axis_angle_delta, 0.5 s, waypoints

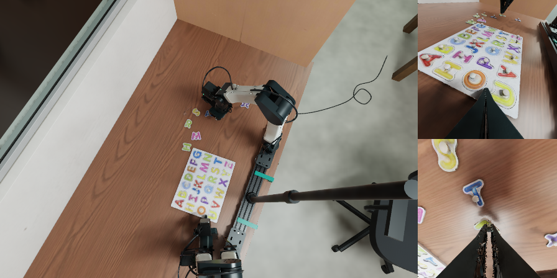R 292 -322 43, 9 -2 -100, -32 -95 -1, 8. L 155 165 19, 34 -81 -47, -89 -44 13, 0. Camera 166 119 1115, 11 -27 -96, -92 -39 0

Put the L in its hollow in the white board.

right position: 0.5 4.0 3.5; rotation: -0.15 -0.17 0.97 24.9; gripper: 0.0
left position: -0.6 0.8 -1.8; rotation: 0.85 0.53 -0.08 7.0
